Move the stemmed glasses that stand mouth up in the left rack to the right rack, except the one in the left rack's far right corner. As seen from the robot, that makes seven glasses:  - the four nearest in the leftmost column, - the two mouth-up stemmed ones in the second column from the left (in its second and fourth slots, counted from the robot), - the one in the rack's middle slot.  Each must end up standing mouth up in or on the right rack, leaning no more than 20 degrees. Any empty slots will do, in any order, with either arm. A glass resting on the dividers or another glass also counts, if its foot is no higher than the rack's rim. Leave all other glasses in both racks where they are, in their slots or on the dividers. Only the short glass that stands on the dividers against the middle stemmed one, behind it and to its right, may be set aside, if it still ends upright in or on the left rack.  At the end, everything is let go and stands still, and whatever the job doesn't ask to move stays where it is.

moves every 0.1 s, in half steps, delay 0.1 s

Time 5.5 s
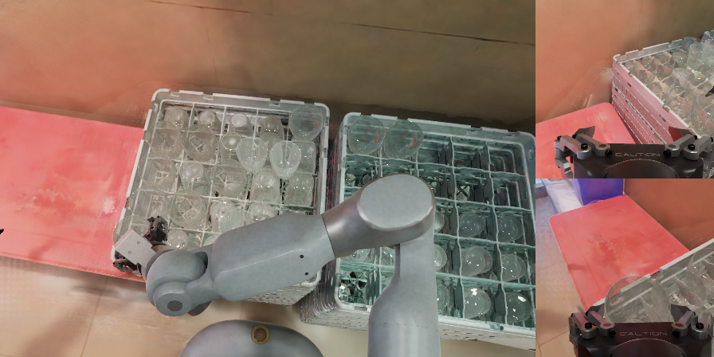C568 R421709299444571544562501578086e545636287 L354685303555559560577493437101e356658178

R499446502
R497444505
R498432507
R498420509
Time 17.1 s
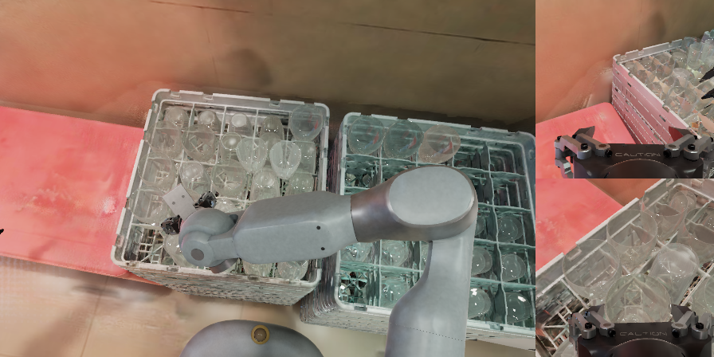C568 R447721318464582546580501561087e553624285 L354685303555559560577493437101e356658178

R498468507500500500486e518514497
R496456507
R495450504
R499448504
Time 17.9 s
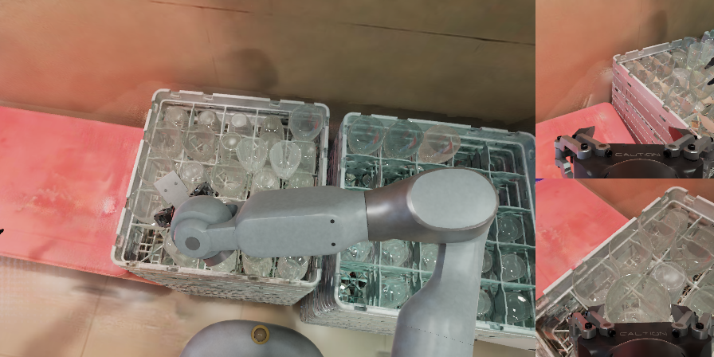C568 R447706318465582545580501560087e557622284 L354685303555559560577493437101e356658178

R497444505
R498432507
R498420509
R500390515
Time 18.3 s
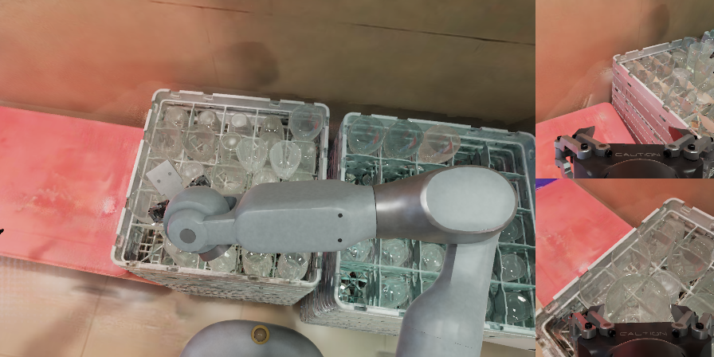C568 R447695318465582544580501561087e558615282 L354685303555559560577493437101e356658178

R503370518
R540372524e546418458
R579390521e577426441
R617436517502504501490
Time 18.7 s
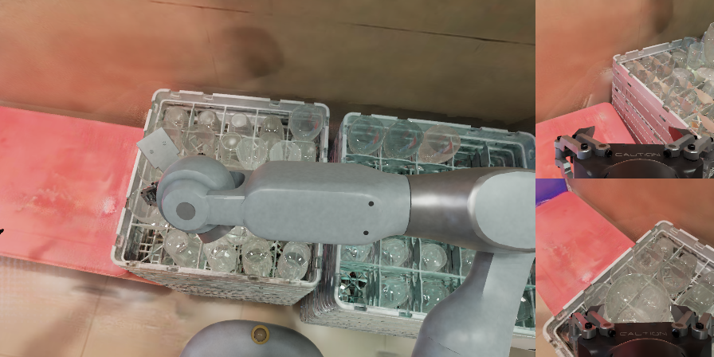C568 R453673321465582545580501561087e565603276 L354685303555559560577493437101e356658178

R629476509
R637498513e612494417
R636502520500502500490e592456397
R643496528
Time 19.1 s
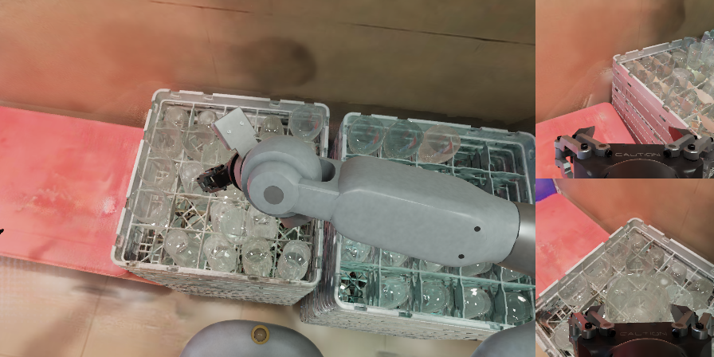C568 R480668324464582545580503560087e586598260 L354685303555559560577493437101e356658178

R646494530501504498490
R650496532501506498490
R650494532502506499490
R651494534502506499490e517460414
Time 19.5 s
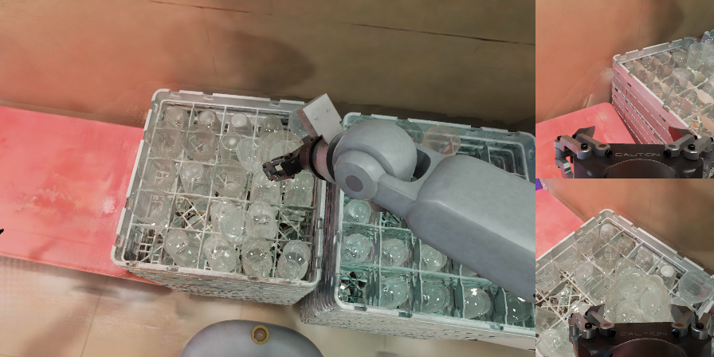C568 R509668329464582545581502559087e596584238 L354685303555559560577493437101e356658178

R649494533502506499490e513474430
R649492535502506499490
R647492535502506499490
R647494533502506499490e516506467
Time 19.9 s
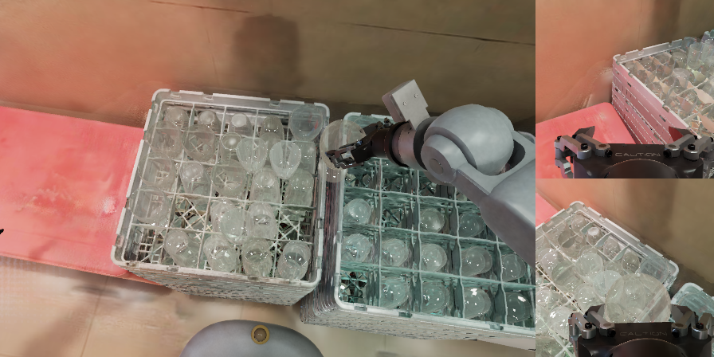C568 R538668335466582546582501558087e600581224 L354685303555559560577493437101e356658178

R647492533500506500490e508500475
R649492535502508499490
R650490537502508501490
R649494535e494496510
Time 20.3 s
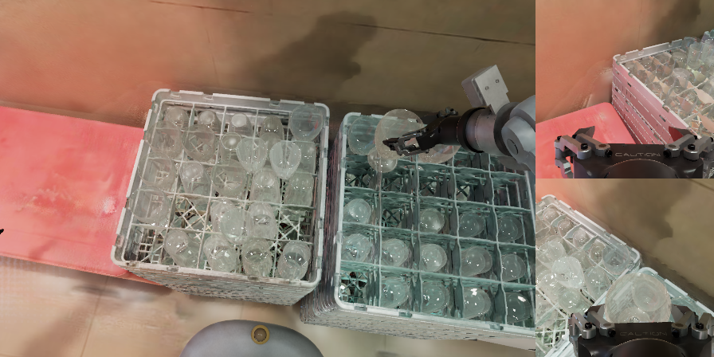C568 R567668340467582547583502556087e603583220 L354685303555559560577493437101e356658178

R652494536e486490525
R655496533501506496490
R653494534501506498490
R651496534
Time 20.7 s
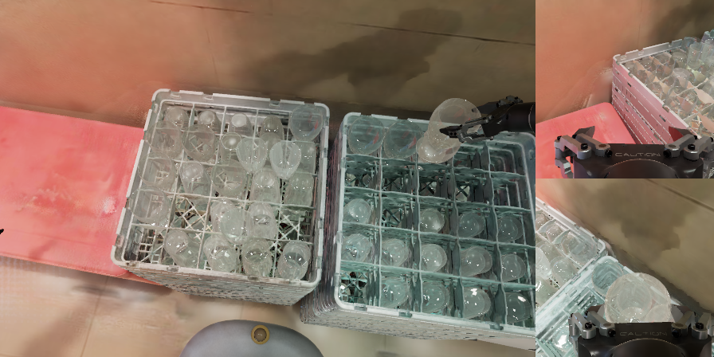C568 R596668346467582547584502555087e602584225 L354685303555559560577493437101e356658178

R655500533501506498490
R636526524501506498490
R616550515501506498490
R562570505
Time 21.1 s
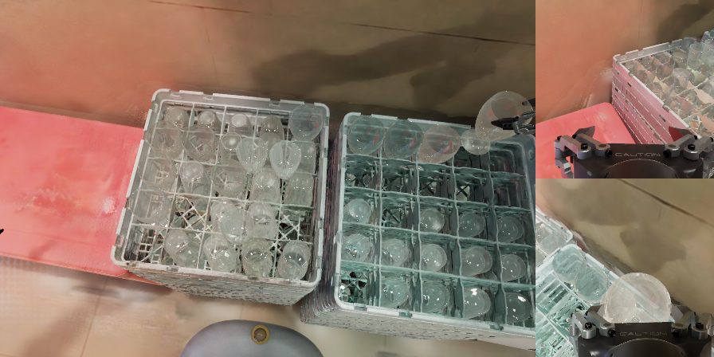C568 R626674351468582548585502553087e602593237 L354685303555559560577493437101e356658178

R521576502
R496560509
R499546517
R502520516
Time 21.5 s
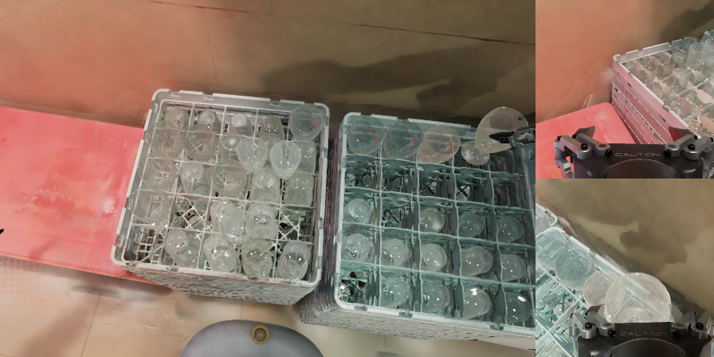C568 R629686351469582548585502552087e603600241 L354685303555559560577493437101e356658178

R501500510
R500492506
R500492506
R498494507
R498494507
R499494504
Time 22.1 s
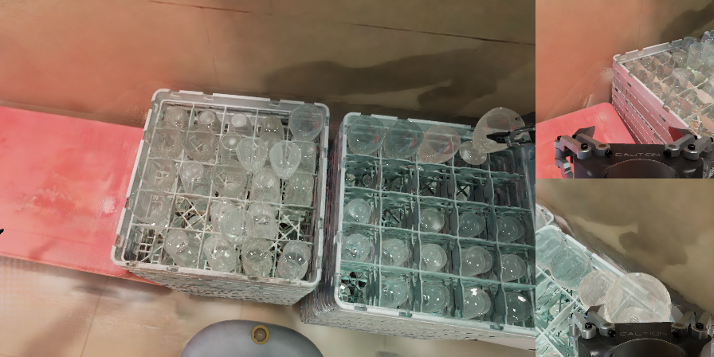C568 R629688353469582548585502552087e603602243 L354685303555559560577493437101e356658178

R501496502
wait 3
R499514496
R498528492
R497544490
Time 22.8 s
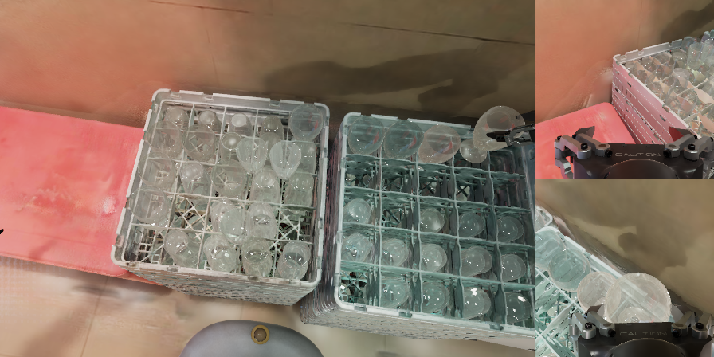C568 R630688353470582549585501552087e603602243 L354685303555559560577493437101e356658178

R497550490
R498554492
R498556494
R500556494
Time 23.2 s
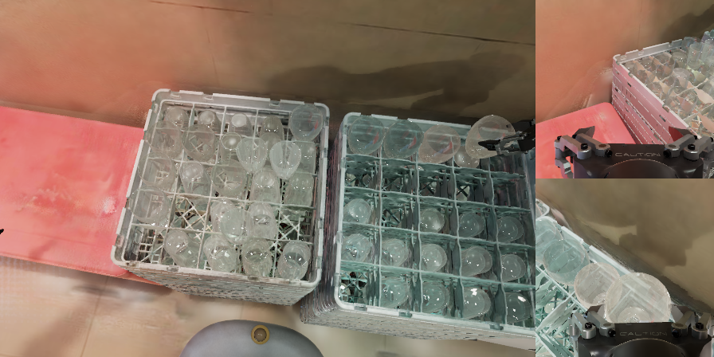C568 R629698352469582549585501552087e604605243 L354685303555559560577493437101e356658178

R501556496
R503552497
R503552497
R502540501
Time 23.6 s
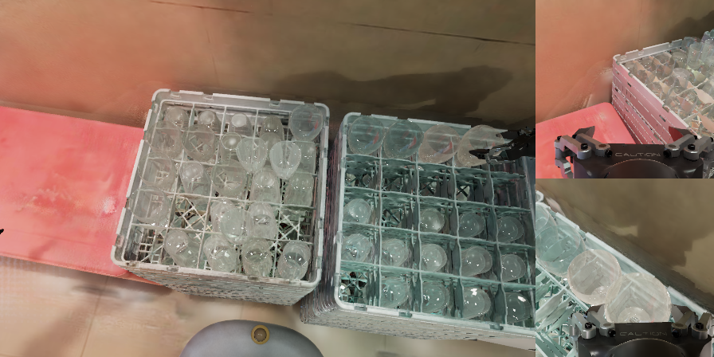C568 R629708352469582549585501552087e604610245 L354685303555559560577493437101e356658178

R502530506
R502516506
R500508500
hold
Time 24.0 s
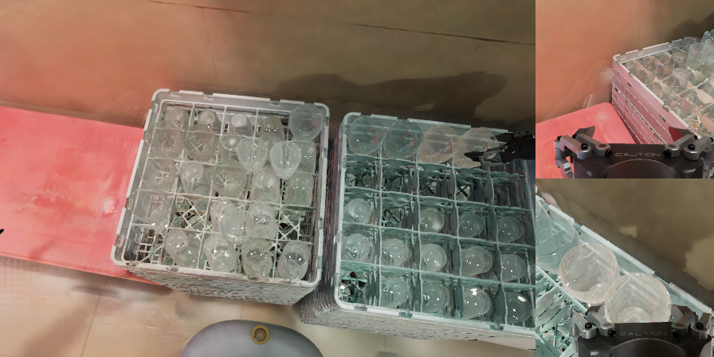C568 R629713353469582549585501552087e604613247 L354685303555559560577493437101e356658178

hold
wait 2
R501502498500500500514
R502500499500500500514
R501500498500500500511
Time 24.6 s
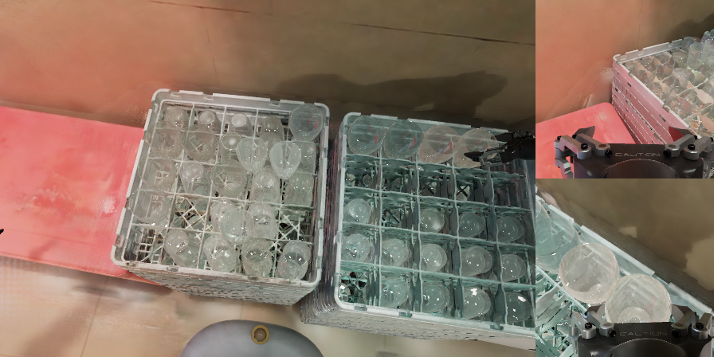C568 R629712353469582549585501552092e604613247 L354685303555559560577493437101e356658178

R501500498
R499468498
R499438498
R462420492
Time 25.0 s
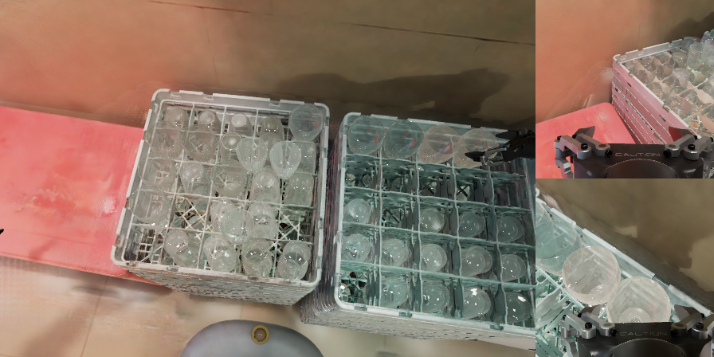C568 R629708353469582549585501552099e604610245 L354685303555559560577493437101e356658178

R424422482501498502500
R376452475501494504500
R358482469503494503500
R345502459499492504500e521482434
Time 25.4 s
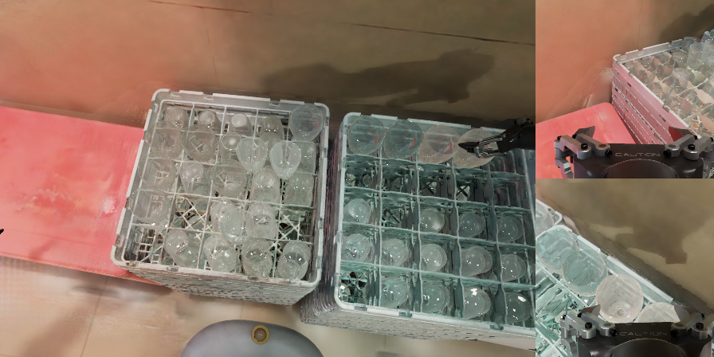C568 R614695351469581551585500552099e606598235 L354685303555559560577493437101e356658178

R345502460501492504500e518494445
R341498468504492505500
R342500463501490504500
R348500462501490504500
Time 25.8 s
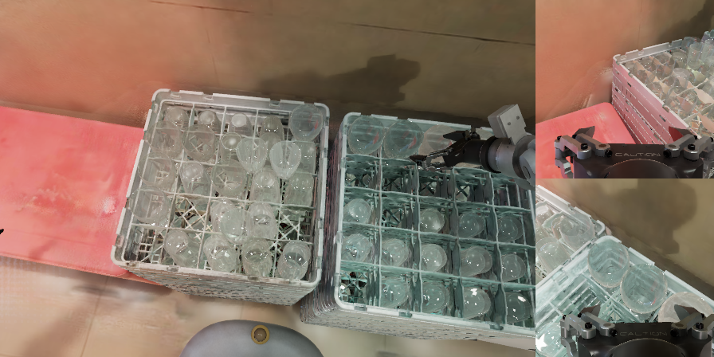C568 R584695344466579551584500555099e608596225 L354685303555559560577493437101e356658178

R350500463503492503500
R350502461503492503500
R349502459503490503500
R350502461503490503500
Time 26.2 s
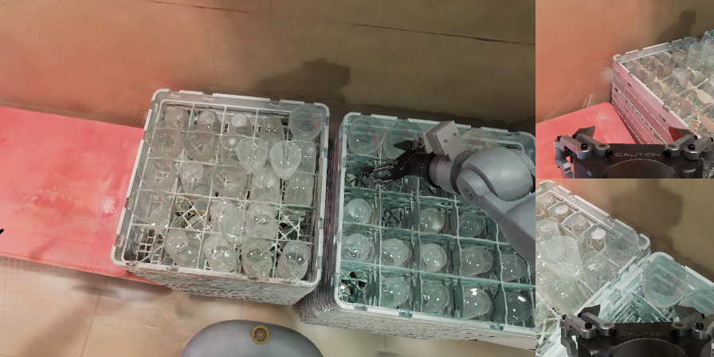C568 R552695337462577552581500559099e607594226 L354685303555559560577493437101e356658178

R352506461501490504500
R353506458501490504500
R354504460503490503500
R354504460502490501500
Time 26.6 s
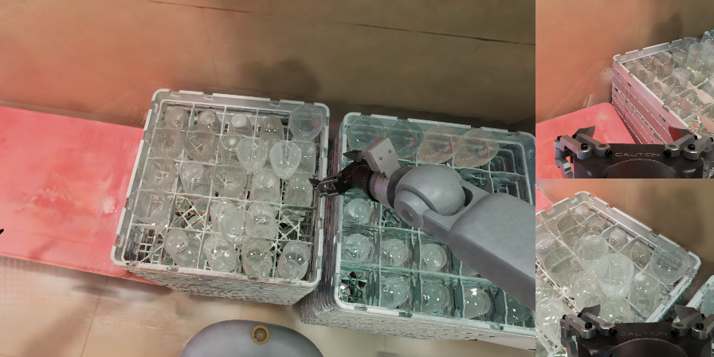C568 R526695332458575552578501562099e603591234 L354685303555559560577493437101e356658178

R356506460501490502500
R356506460501490504500
R356504462503490503500e442508581
R356504460502490501500e433512585
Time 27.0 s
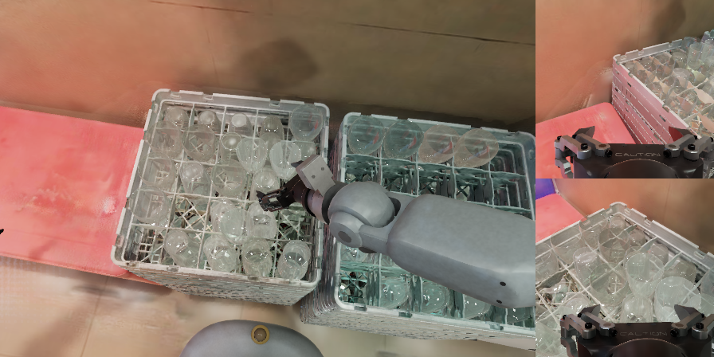C568 R497695326454572552575501566099e591589249 L354685303555559560577493437101e356658178

R356504460501492504500
R356502462501492504500
R359502463502492501500
R358502469502494501500
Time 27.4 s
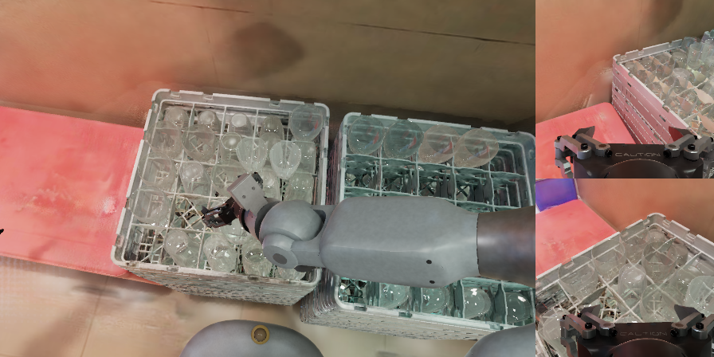C568 R467695318450571550572501570099e574591266 L354685303555559560577493437101e356658178

R358504469503494503500e399544570
R368518481e408568565
R378534487
R411550502499498502500
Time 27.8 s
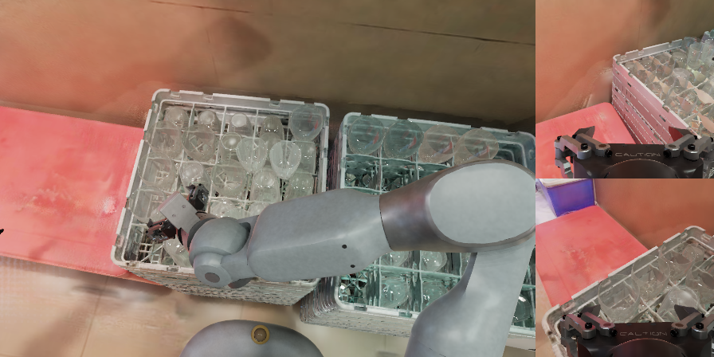C568 R440698313448569550570500572099e554600279 L354685303555559560577493437101e356658178

R442560514e462590534
R474558520e491594526
R482548511
R491524505
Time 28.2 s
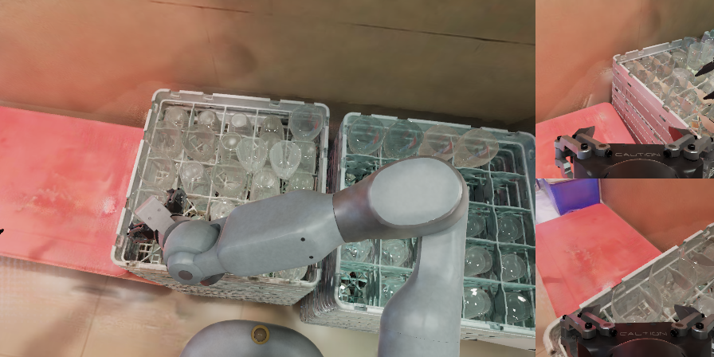C568 R429708315447569549569501572099e545614285 L354685303555559560577493437101e356658178

R499508502e503520503
Re507516502
hold
hold
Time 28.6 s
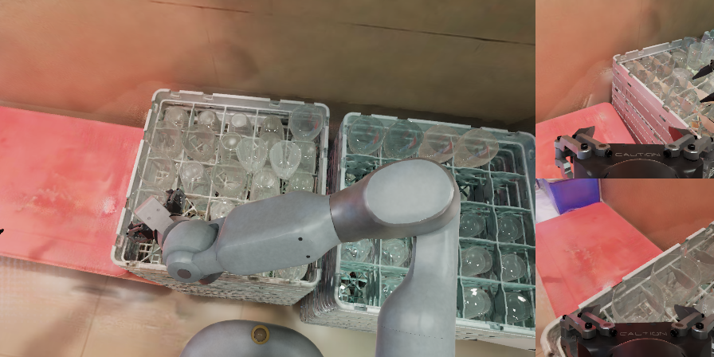C568 R428710316447569549569501572099e544618286 L354685303555559560577493437101e356658178

hold
R491516513
R482530526
R480542524e493568506
R485546521e501582504
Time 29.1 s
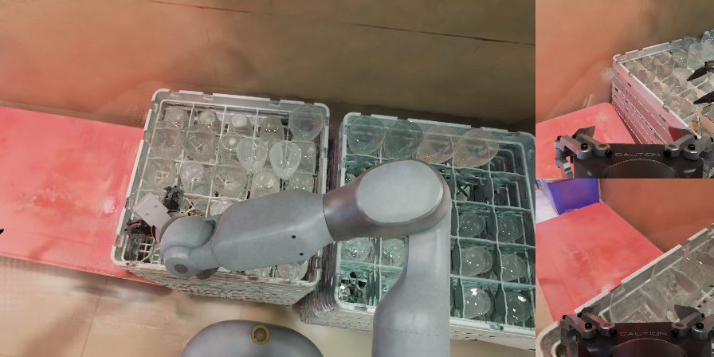C568 R426713319447569550569500573099e543621287 L354685303555559560577493437101e356658178

R492540508
R497528505
R498514499500500500473e510540497
R499508496500500500473e513542496
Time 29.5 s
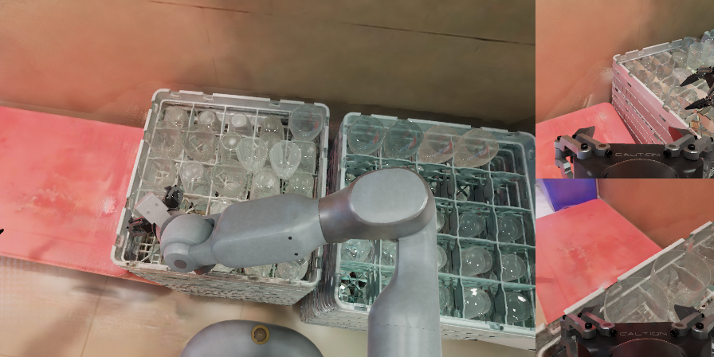C568 R424720321447569550569500572096e543631287 L354685303555559560577493437101e356658178

R499502496499500502481
R499500498500500500488
R501484502500500500488
R500468506500500500488e514506498
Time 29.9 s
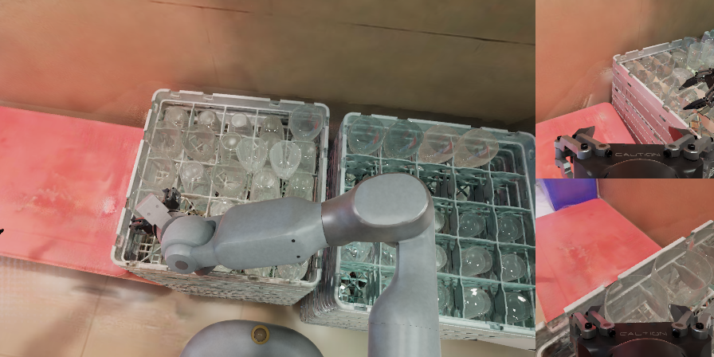C568 R425720321447569550569501572086e545636287 L354685303555559560577493437101e356658178

R498454507e516504498
R495450505
R496450501
R497448503
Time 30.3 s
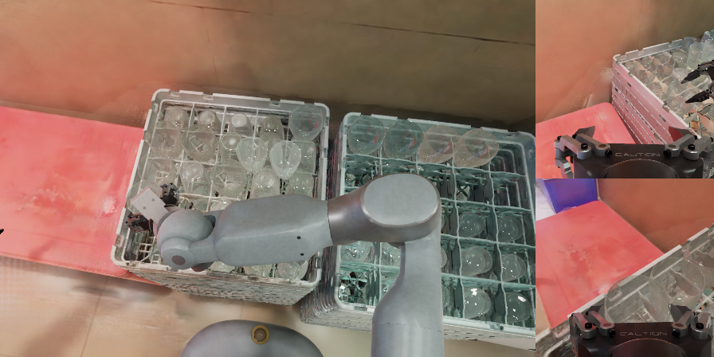C568 R425713322448569549569501572086e547635286 L354685303555559560577493437101e356658178

R497448503e510492499
R497448503e510494499
R496448501
R496446501
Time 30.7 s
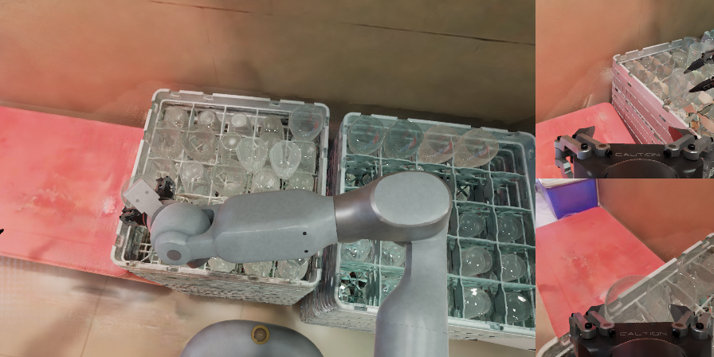C568 R424703322448570549569501572086e548631286 L354685303555559560577493437101e356658178

R498432507
R498422509
R499394513
R502374514
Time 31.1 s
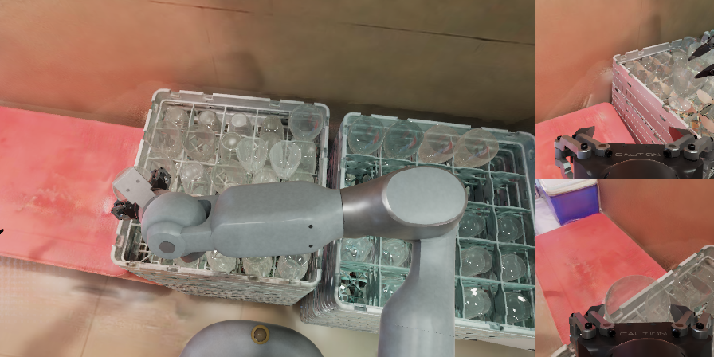C568 R425691322448570549569501572086e550625286 L354685303555559560577493437101e356658178

R533372516e537404477
R568386514502502501490e566400463
R608430513504504499490
R621470501
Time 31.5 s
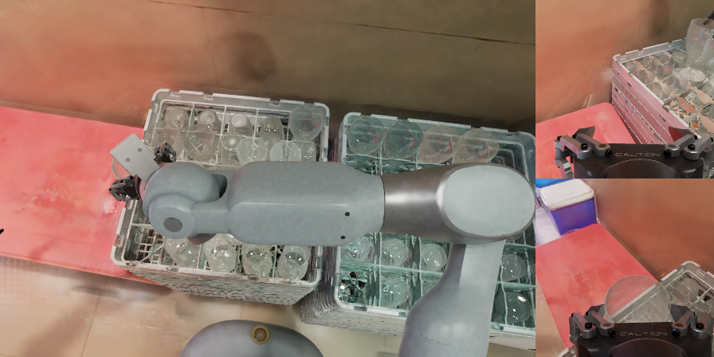C568 R435669325448570550570501571086e560609280 L354685303555559560577493437101e356658178

R634494502500502500490e621472428
R634496510501504502490e614464418
R639494521
R638498519502504499490
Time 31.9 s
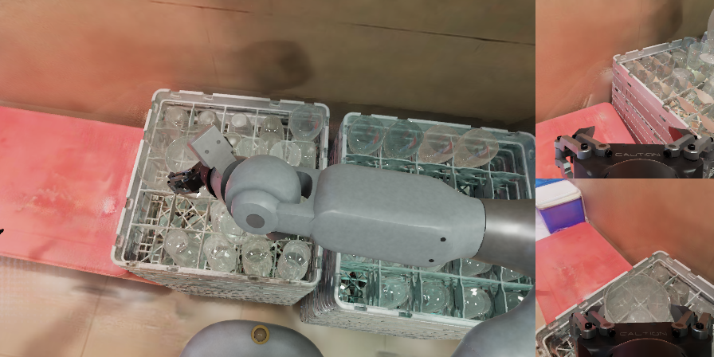C568 R463667327449569551571501570086e583604266 L354685303555559560577493437101e356658178

R636500518e587488403
R634500518500504500490e575482398
R639496523501506498490
R638496524500506500490
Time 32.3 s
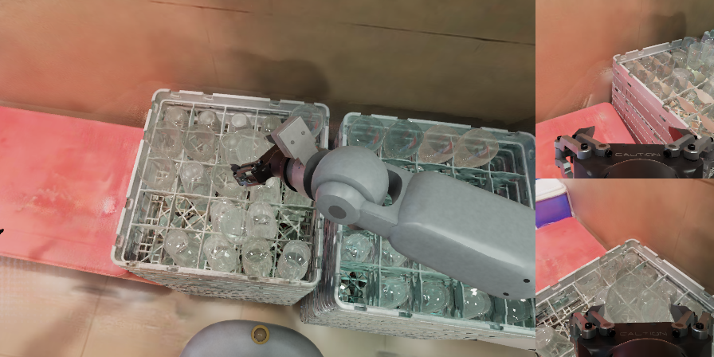C568 R491668330450569552573501569086e602604246 L354685303555559560577493437101e356658178

R638496524501506502490
R640496525501506502490e536488407
R642496524500506500490e526486416
R643492528502506499490
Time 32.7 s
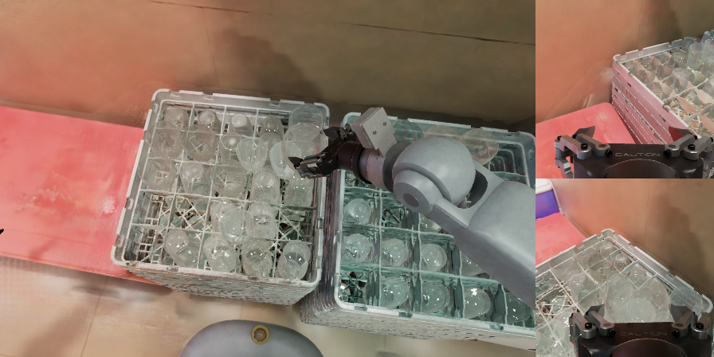C568 R519668334451570553574501567086e611607228 L354685303555559560577493437101e356658178

R642494526502506501490
R642498526501506502490
R623524517500506500490e509504458
R607544511502506499490e505502467
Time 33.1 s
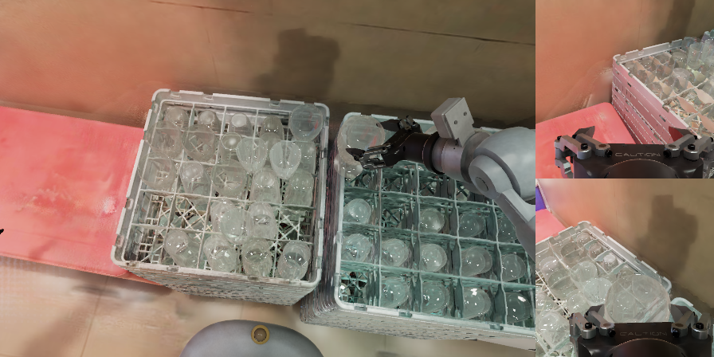C568 R547669338453569554576501565086e615609216 L354685303555559560577493437101e356658178

R558566500
R523572500
R501562502
R501548510
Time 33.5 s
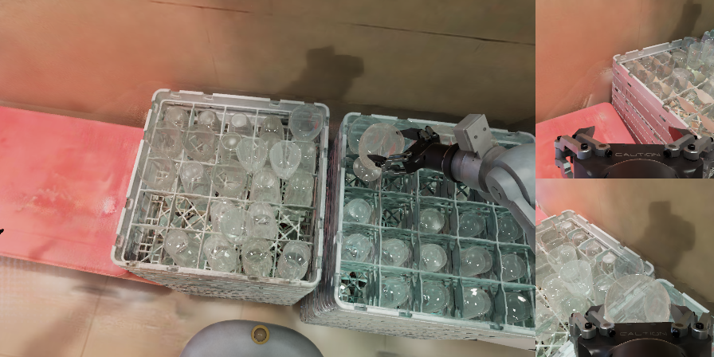C568 R558684339454569555577501564086e616610213 L354685303555559560577493437101e356658178

R501520512e493484519
R502506506e496486507
R501496504
R501494504
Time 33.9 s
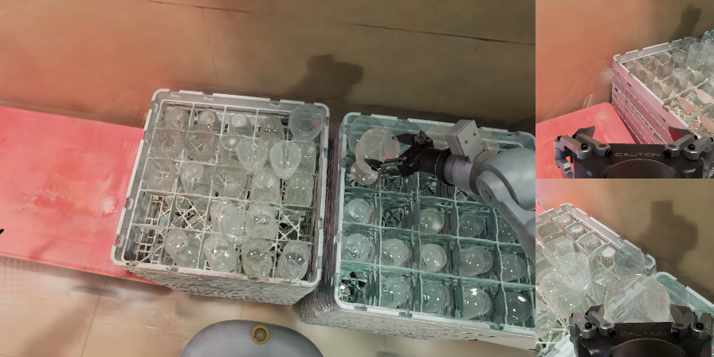C568 R558687340454570555577501564086e615609215 L354685303555559560577493437101e356658178

R499494502
R499494502
R499496502
R499496502
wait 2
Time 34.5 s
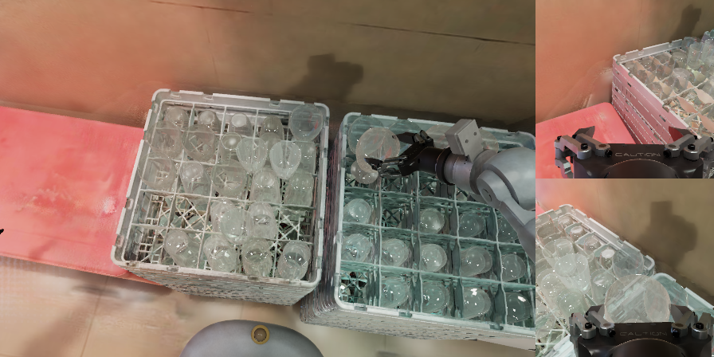C568 R558686340454569555577501564086e615610215 L354685303555559560577493437101e356658178

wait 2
R501514496
R500528492
R501546489
R499554490
R500556492
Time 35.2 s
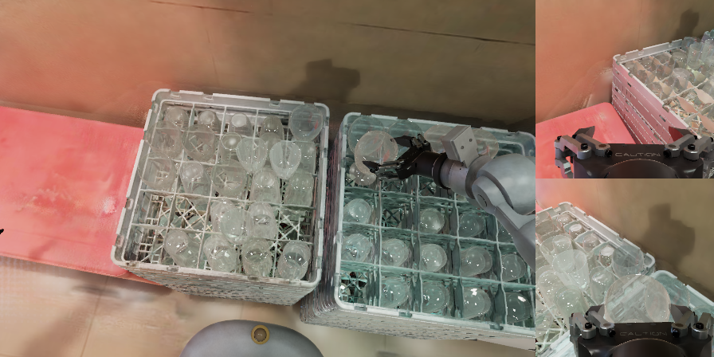C568 R558691340454569556577500564086e616611216 L354685303555559560577493437101e356658178

R500556494
R500558494
R503558495
R503556495
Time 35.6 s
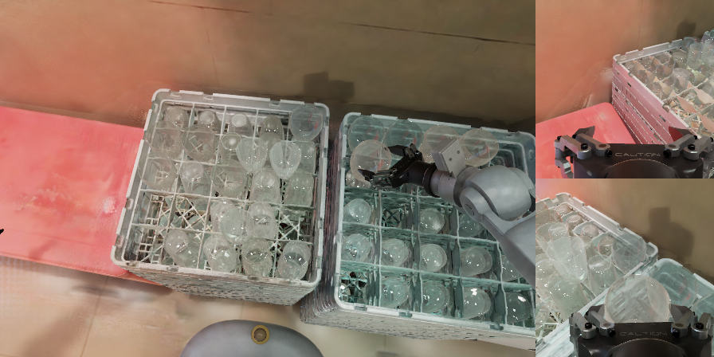C568 R557701339453568556577500564086e615612219 L354685303555559560577493437101e356658178

R503554497
R504544501
R505536503
R505520503
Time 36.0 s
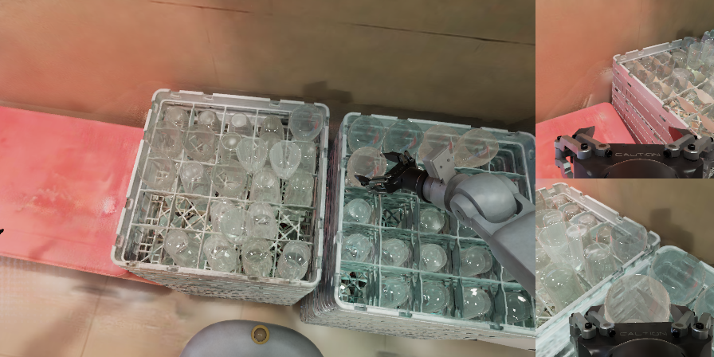C568 R558710340453569556577500564086e615614222 L354685303555559560577493437101e356658178

R502510499
R501506498
R501506498
R501506498
R501504498
R499504498
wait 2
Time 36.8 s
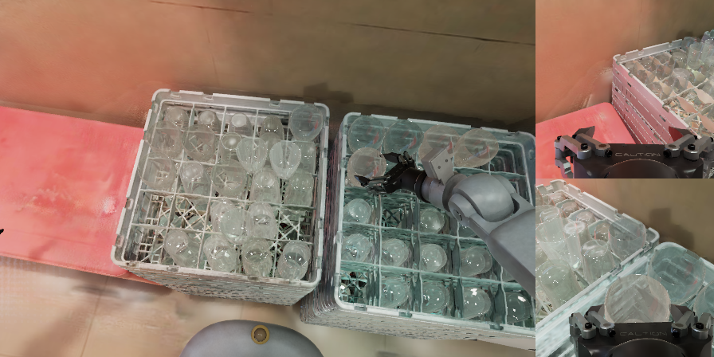C568 R558711340454569555577501564086e615614224 L354685303555559560577493437101e356658178

hold
hold
R500500500500500500515
R500500500500500500515
R502498499500500500512
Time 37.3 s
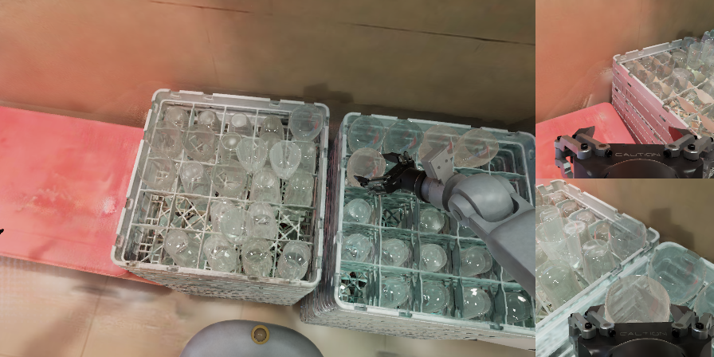C568 R558711340454569555577501564092e615614223 L354685303555559560577493437101e356658178

R501496498
R499468498
R498440499
R454424498
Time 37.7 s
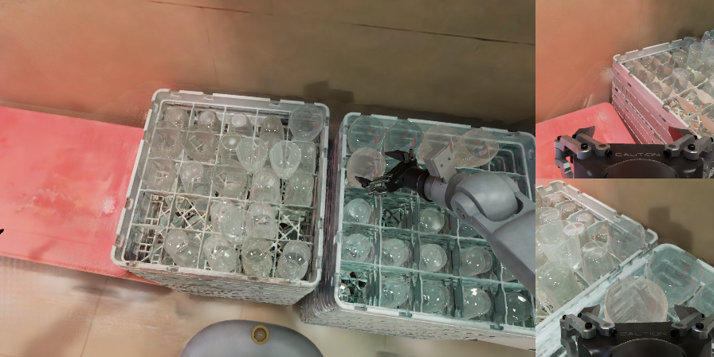C568 R558708340454569555577501563100e615613223 L354685303555559560577493437101e356658178

R416424497
R376452489501494502500
R362480489500492500500
R354500483498490501500
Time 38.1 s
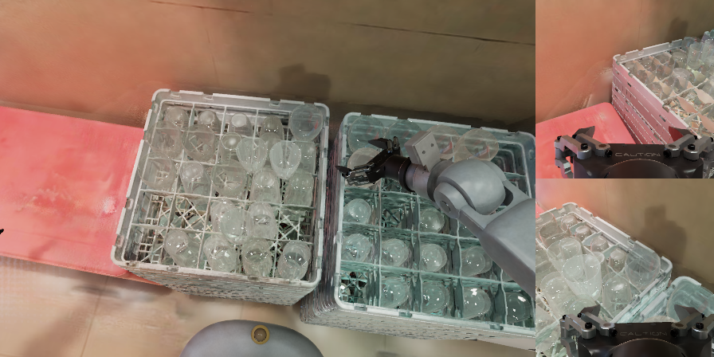C568 R541695341454568556577501563100e613609225 L354685303555559560577493437101e356658178

R354502483500490500500
R356504484500492500500
R356504482498492501500
R358504484498492499500
